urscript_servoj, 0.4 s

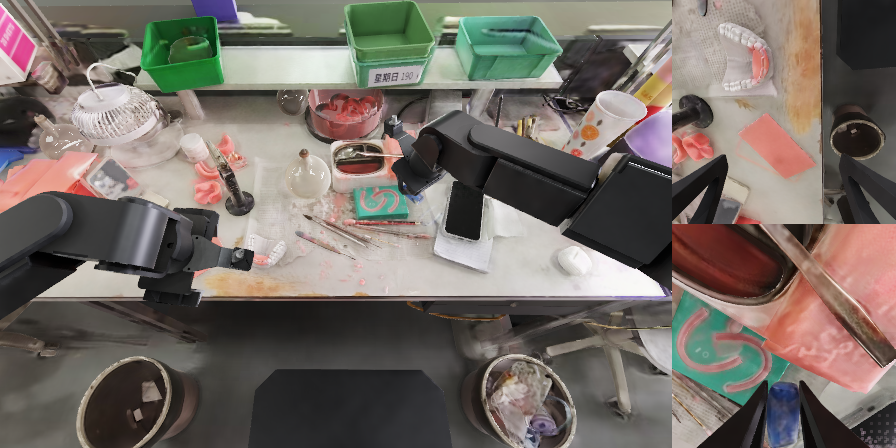R joints -47 28 69 -84 -54 -14 71, 592 -112 51, 20 13 -97, 59 -81 2, 24. L joints 23 -54 -44 120 36 -47 -81, 403 240 107, 25 0 -97, -96 12 -25, 85. Torso joints 36. Base. Camera 218 25 538, 51 2 -86, 1 -100 -2
servoj([-0.8234, 0.4813, 1.2001, -1.4612, -0.9360, -0.2524, 1.2359]) # right
rq_move(195) # right
servoj([0.3966, -0.9384, -0.7683, 2.0871, 0.6285, -0.8252, -1.4114]) # left
rq_move(39) # left
set_torso([0.036])
set_base([0.000, 0.000, 0.0000])

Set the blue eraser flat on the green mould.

servoj([-0.7813, 0.4093, 1.1615, -1.4741, -0.8657, -0.5811, 1.2872]) # right
rq_move(207) # right
rq_move(36) # left
set_base([0.000, 0.000, -0.0006])
